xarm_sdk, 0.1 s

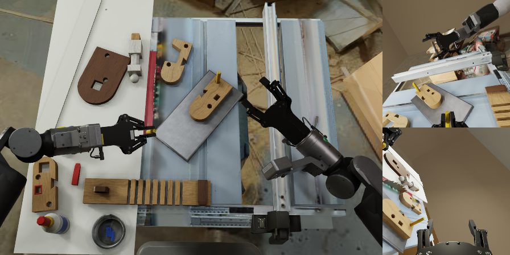R 506 -106 168, 71 70 8, 29 -39 87, 69. L 439 130 102, 24 -90 -36, -94 -13 -30, 9. Camera 172 32 909, 33 0 -95, 1 -100 0
right.set_servo_cartesian([506.4, -105.9, 168.4, 85.0, -28.6, 137.0])
right.set_gripper_position(837)
left.set_servo_cartesian([438.9, 129.9, 101.9, -139.7, -61.8, -118.9])
left.set_gripper_position(113)

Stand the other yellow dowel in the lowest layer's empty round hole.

right.set_servo_cartesian([506.4, -105.9, 168.4, 84.9, -28.6, 137.1])
right.set_gripper_position(850)
left.set_servo_cartesian([454.0, 107.0, 100.2, -139.4, -66.0, -117.7])
left.set_gripper_position(0)
